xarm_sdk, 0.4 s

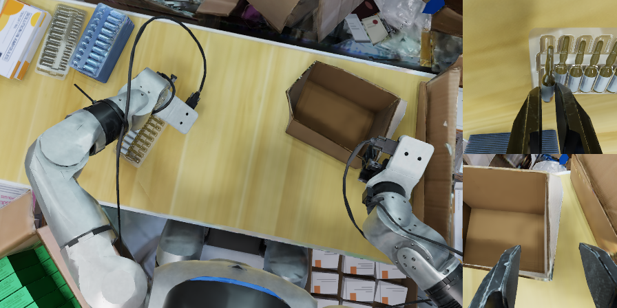R 270 -221 159, 70 -13 -70, -19 -98 0, 46. L 304 212 29, 6 16 -99, -92 38 1, 8. Camera 154 24 866, 9 1 -100, 18 -98 0
right.set_servo_cartesian([269.6, -221.4, 159.2, -179.8, -45.6, -10.9])
right.set_gripper_position(477)
left.set_servo_cartesian([303.7, 211.7, 28.5, 179.5, 9.9, -112.5])
left.set_gripper_position(87)

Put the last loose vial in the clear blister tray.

right.set_servo_cartesian([269.7, -221.4, 159.4, -179.8, -45.7, -11.0])
left.set_servo_cartesian([305.6, 211.5, 21.8, 179.9, 10.1, -112.4])
left.set_gripper_position(18)
